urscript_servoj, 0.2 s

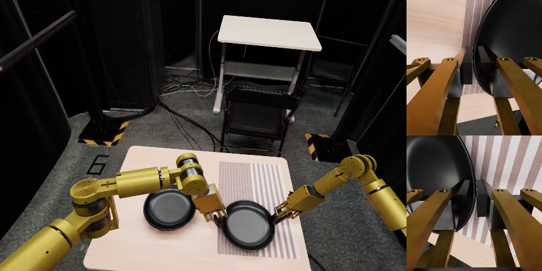R joints -42 53 60 -72 69 93 22, 503 -223 40, 1 41 -91, 16 -90 -41, 8. L joints 11 94 -5 -52 -81 69 -80, 471 -19 40, 5 -34 -94, 17 -92 34, 7. Camera -26 43 942, 74 3 -68, 8 -100 4
servoj([-0.7290, 0.9280, 1.0460, -1.2566, 1.1964, 1.6294, 0.3765]) # right
rq_move(232) # right
servoj([0.1988, 1.6451, -0.0885, -0.9024, -1.4111, 1.2078, -1.4049]) # left
rq_move(235) # left

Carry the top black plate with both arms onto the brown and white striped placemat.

servoj([-0.7299, 0.9305, 1.0444, -1.2527, 1.1930, 1.6273, 0.3740]) # right
rq_move(255) # right
servoj([0.2019, 1.6475, -0.0874, -0.8991, -1.4103, 1.2058, -1.4038]) # left
rq_move(255) # left
